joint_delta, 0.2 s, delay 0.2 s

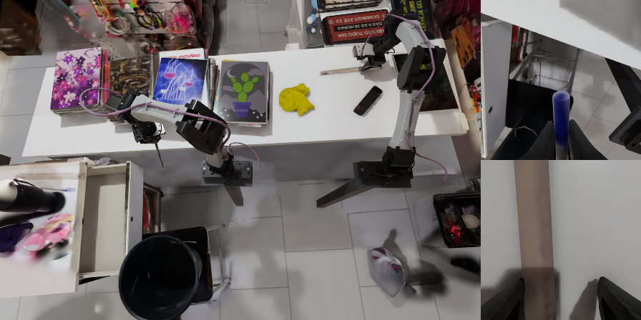R joints -3 148 127 -69 -18 -99, 497 -286 18, 2 31 -95, 99 9 5, 51. L joints 68 87 71 -71 -7 46, 79 568 155, -11 9 -99, 37 -92 -12, 8. Camera -250 195 1048, 27 6 -96, 2 -100 -5

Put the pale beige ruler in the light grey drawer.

R496509499483487492501 L614532484581500660493
